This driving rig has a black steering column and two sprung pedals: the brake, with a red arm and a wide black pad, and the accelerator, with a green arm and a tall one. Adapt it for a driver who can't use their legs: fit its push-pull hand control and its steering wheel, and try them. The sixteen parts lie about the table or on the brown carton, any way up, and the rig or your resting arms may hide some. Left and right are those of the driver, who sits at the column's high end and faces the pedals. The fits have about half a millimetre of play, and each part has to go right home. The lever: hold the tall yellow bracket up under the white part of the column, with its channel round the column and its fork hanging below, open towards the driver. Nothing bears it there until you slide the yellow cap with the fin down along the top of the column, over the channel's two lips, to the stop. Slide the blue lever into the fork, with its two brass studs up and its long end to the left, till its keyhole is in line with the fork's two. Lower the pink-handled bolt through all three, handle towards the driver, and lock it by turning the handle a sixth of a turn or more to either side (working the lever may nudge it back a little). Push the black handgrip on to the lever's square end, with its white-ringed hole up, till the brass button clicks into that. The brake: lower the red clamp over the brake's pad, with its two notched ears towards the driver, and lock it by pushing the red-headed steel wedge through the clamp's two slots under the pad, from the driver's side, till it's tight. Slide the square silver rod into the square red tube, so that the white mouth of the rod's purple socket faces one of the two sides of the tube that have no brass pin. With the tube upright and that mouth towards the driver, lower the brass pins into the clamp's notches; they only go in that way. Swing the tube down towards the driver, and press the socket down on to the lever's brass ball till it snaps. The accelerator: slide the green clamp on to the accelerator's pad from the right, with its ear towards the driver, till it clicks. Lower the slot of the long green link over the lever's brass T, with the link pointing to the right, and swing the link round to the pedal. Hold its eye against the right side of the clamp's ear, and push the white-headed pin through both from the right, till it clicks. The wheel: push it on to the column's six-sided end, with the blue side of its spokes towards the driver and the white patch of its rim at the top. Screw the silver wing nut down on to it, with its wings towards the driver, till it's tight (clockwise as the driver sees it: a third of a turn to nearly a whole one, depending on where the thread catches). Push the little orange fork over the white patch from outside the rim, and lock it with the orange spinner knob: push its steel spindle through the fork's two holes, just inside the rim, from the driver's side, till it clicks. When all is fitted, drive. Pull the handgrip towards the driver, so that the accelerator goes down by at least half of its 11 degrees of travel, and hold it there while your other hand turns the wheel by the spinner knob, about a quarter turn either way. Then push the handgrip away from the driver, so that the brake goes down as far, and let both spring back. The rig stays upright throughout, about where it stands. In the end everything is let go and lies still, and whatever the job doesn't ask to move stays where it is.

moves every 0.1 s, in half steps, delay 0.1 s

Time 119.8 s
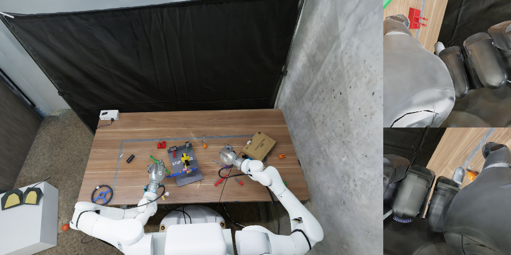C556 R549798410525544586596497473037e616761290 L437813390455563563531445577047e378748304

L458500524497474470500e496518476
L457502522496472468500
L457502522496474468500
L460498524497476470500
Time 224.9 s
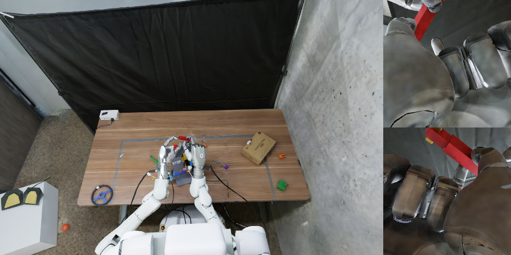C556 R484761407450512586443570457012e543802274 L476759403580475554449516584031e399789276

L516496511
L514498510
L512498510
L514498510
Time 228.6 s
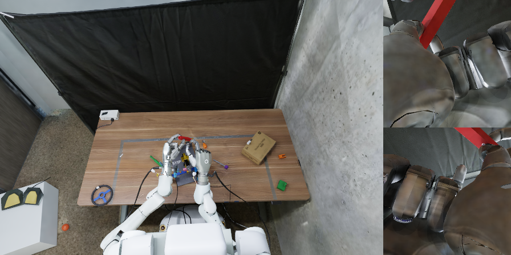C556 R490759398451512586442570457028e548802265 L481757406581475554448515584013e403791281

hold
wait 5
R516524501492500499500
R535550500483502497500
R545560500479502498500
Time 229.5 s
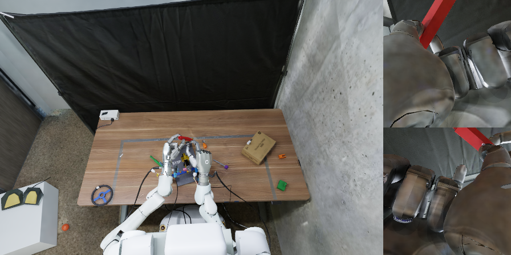C556 R492762397450516585443569454028e549802263 L481757406581475554448515584013e403791281

R547560500477502498500
R549560501477502498500
R547558502479504498500
R547560502479504498500
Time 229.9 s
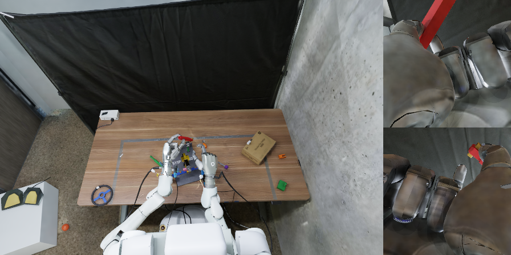C556 R500773397451529582444562445028e553801257 L481757406581475554448515584013e403791281

R547562500477502498500
R547560500477502498500
R549558499477502498500
R549558501477502496500
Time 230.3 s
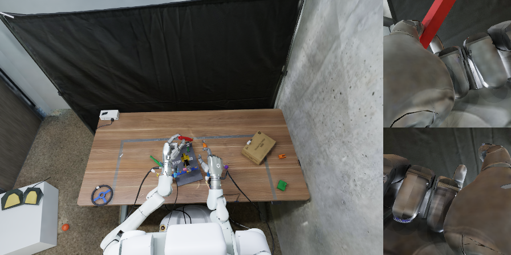C556 R508785397452542577444553436028e556799252 L481757406581475554448515584013e403791281

R547556502477502496500
R547556502477502496500
R547558500477504496500
R547556502477504496500
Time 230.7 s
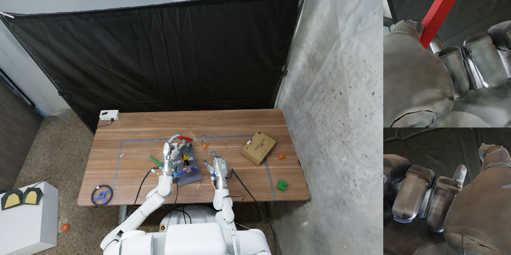C556 R516797398454556569445544429028e560798250 L481757406581475554448515584013e403791281

R545556500475502498500e525498504
R549556501475502496500e528498507
R547554503479502494500
R545550504479502496500
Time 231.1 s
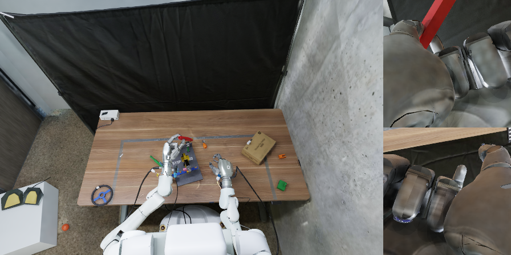C556 R525809397457568558446532422028e564798250 L481757406581475554448515584013e403791281

R547556503475502496500
R545552504477502496500
R546552506479504494500
R543552504477504494500
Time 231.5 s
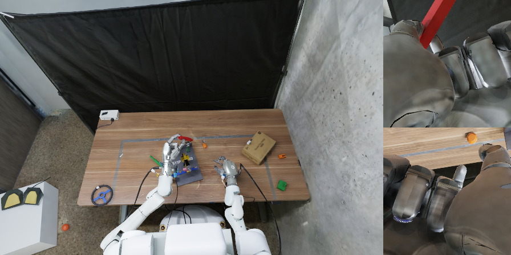C556 R533820397459579546446520418028e567798253 L481757406581475554448515584013e403791281

R540548505479502496500
R526524507489502498500
R523522506491502498500
R519524503489502498500
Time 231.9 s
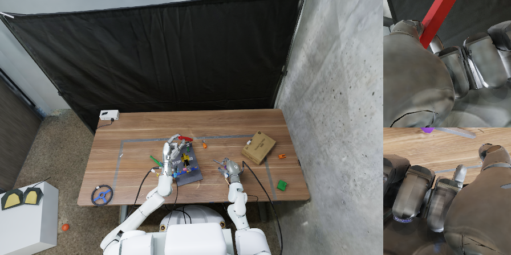C556 R539828397462585537446512417028e569799256 L481757406581475554448515584013e403791281

R523524504489502496500
R517518505491502498500
R515514503494502499500
R513514502494502499500
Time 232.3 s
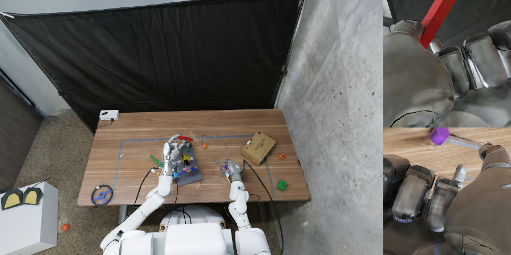C556 R542833397463588531445507417028e570799259 L481757406581475554448515584013e403791281

R513512502494502499500
R511512504494500499500
R511510504496500499500
R511508504
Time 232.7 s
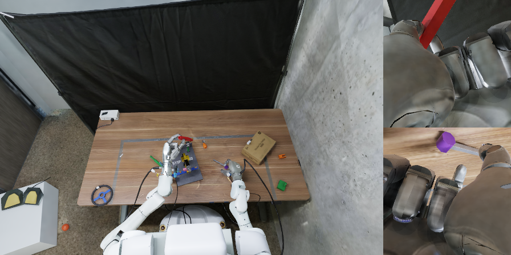C556 R544835397464589527445504417028e571799260 L481757406581475554448515584013e403791281

R505504503
hold
hold
hold
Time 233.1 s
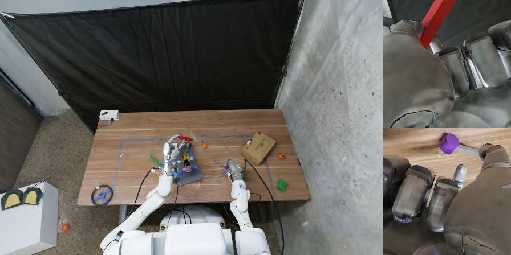C556 R545836398465590527445503417028e571799262 L481757406581475554448515584013e403791281

hold
R502512522498502498500
R502524542
R499526551
R498522545
R496518535
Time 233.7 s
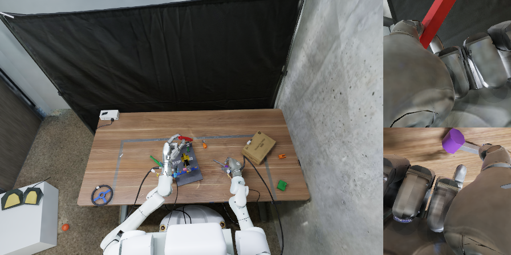C556 R546840405466590526444503417028e571800268 L481757406581475554448515584013e403791281

R494518521
R490518512
R489518506
R491516506
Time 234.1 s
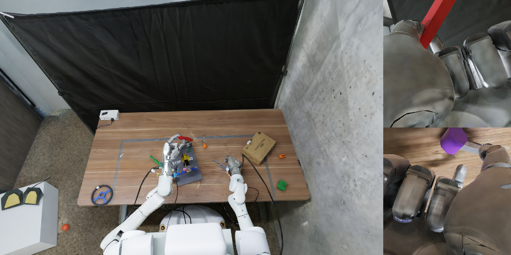C556 R545844409466590526444503417028e569801272 L481757406581475554448515584013e403791281

R492510503
R492510503
R492512503
R491514504
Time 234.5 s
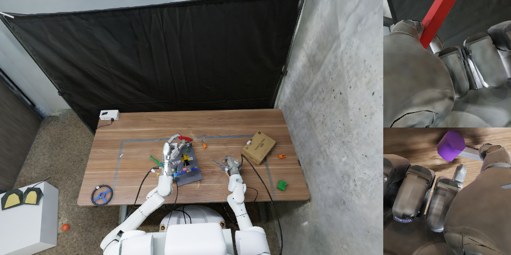C556 R544846409466590526444503417028e569801272 L481757406581475554448515584013e403791281

R492510503
R494504501
hold
hold
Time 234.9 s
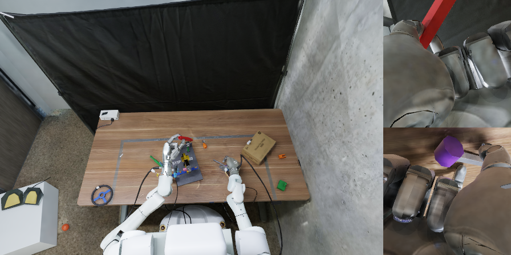C556 R543848410466590526444503417028e568801273 L481757406581475554448515584013e403791281

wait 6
R500500500500500498470
R500500500500500498470
R500500502500500498494
hold
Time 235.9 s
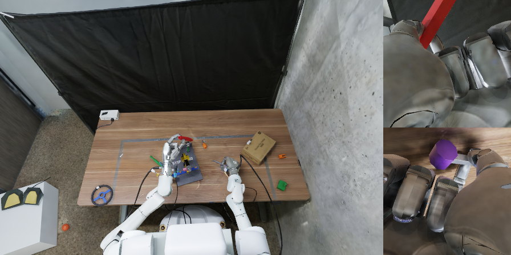C556 R543848410466590526444503417004e568801273 L481757406581475554448515584013e403790281

hold
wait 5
R500470500 L496502501503508514490
R498440500 L492504501507516527490
R488420502513498492499 L483502505510518533490
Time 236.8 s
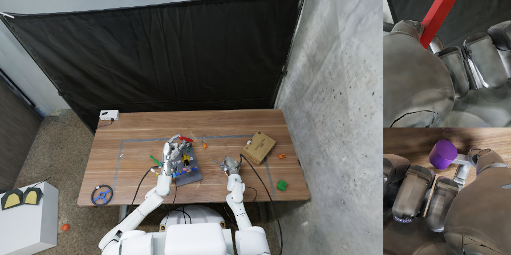C556 R543845409467591525444502417004e568801273 L481758406584479550452511587013e400788281

R478420500523494484499 L481504508510516531490
R476452492516494489499 L483504507506510521490
R475462488518494487499 L483502507506512523490
R476452490527494481499 L487504504509518529490
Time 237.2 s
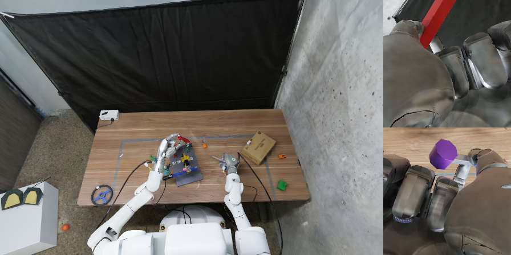C556 R541832410474590536447518417004e569801271 L479758406592493539461498592013e391780283

R465446488531492478499 L479504510510518535490
R463450484529492478499 L479504510510518535490
R463450484529490478499 L479500510512518534490
R463450486529490478499 L480500512512518534490
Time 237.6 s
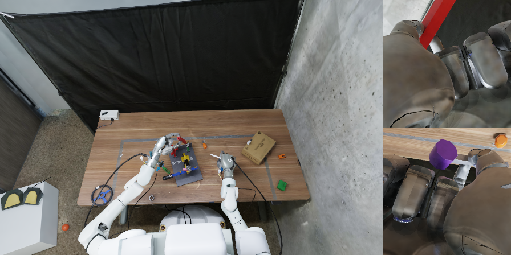C556 R536821409486583553455543422004e570800266 L478760406596512525477485596013e384771286

R467452488529492478499 L478500512510518535490
R465452488531490478499 L480498512510518535490
R465456488531490478499 L480498512512518534490
R467460488528490477499 L481498510512518532490
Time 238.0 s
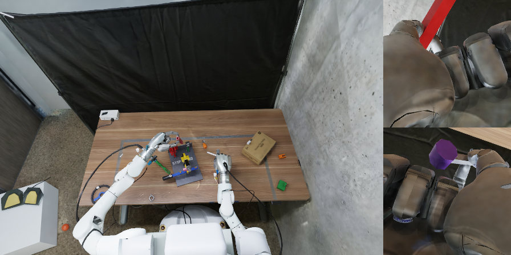C556 R530809407495571570468566432004e572799263 L475761407593533513496474597013e380764291

R467460488529490478499e519496505 L482500511510518533490
R470458489529490478499 L482500511510518533490
R470456491528490477499 L482498511512518532490
R470454493531490478499 L484496511512518532490
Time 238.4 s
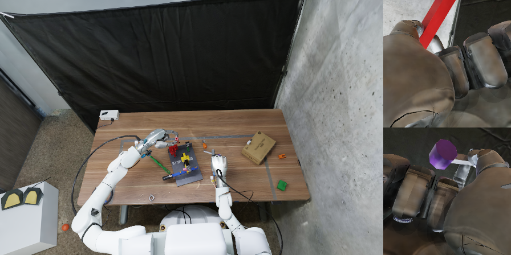C556 R524800405501555583485583446004e575799264 L472762407584554503516469594013e380758298

R470458493531490478499 L486494511512518532490
R470462493528490477499 L486494511512520532490
R472462493528490477499 L486494511510520533490
R472462493531488478499 L488494512510518533490
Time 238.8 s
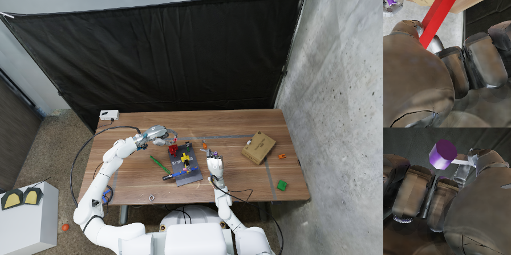C556 R518791403502536593502593464004e578798267 L470764407569572496537469588013e381754307

R472464493531488478499 L488492512512518532490
R473464495528490477499 L490492510512520530490
R473462495528490477499 L490494510512520530490
R473460495530488476499 L490494510512520532490
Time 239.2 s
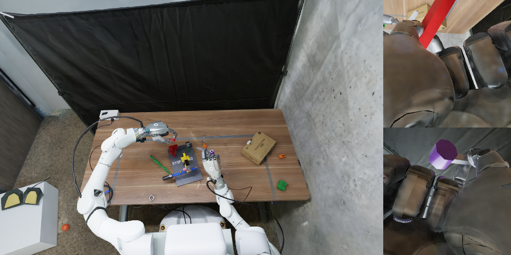C556 R513784402499515599520597485004e580797272 L467764408549587494556474579013e385749317

R473460495530488474499 L490494510510520533490
R473460495528488475499 L490492510510520533490
R471458495528488475499 L496492509508512519490
R471458495528488475499 L501492506503504506490
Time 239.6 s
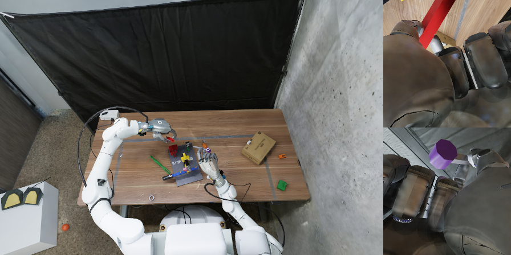C556 R507776400491496600537593507004e584796279 L465764409529596494571483569013e389743325

R471458495526488475499
R472458493526488475499
R472456493528488475499
R473456495528488473499
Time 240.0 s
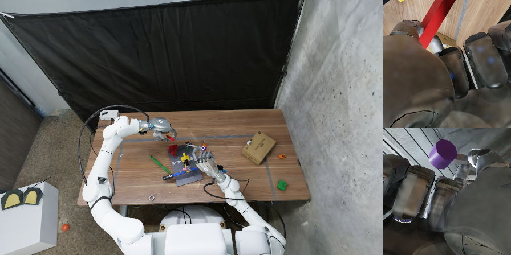C556 R501768398481480596552581527004e589793286 L465764409527596495572483568013e390742327

R473460497526488473499
R473460495525488471499
R470460493525488471499
R470460491525488471499
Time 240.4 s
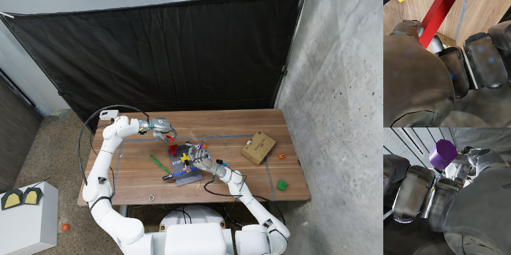C556 R495762397468469590564563544004e593788294 L465764409527596495571484568013e390742327

R470460491525488471499e530458551
R470460491525488471499e530452553
R468464492525486469499
R466466490522488467499
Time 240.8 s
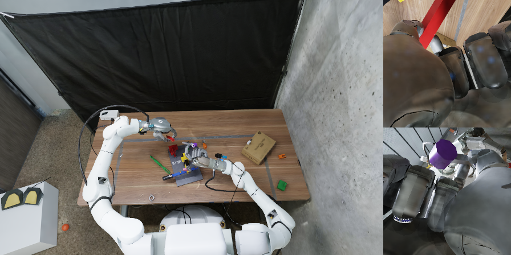C556 R489756396454463581570540559004e599780303 L465764409527596495571484568013e390742327

R468466492521490468499
R467464488521490468499
R478476492513494481499
R480478493511494484499e514460530
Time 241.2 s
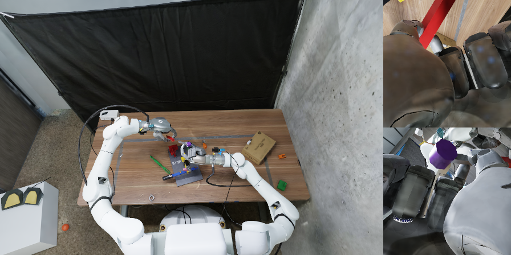C556 R483751394441465573572517567004e602772311 L465764409527596495571484568013e390742327

R478486492511494480499e514454534
R479480494512494477499
R487484494508496488499
R489488494506496491499
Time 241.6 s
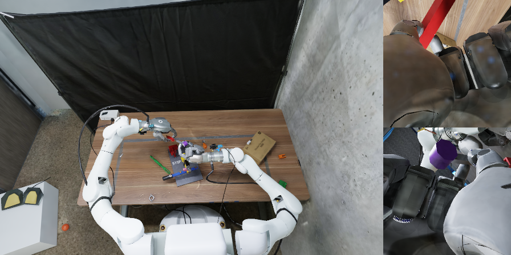C556 R480748393435468568572503570004e604765317 L465764409527596495571484568013e390742327

R489492494506496489499
R487488494508496486499
R487488494508496486499e506464523
R486488492508496486499e506462523
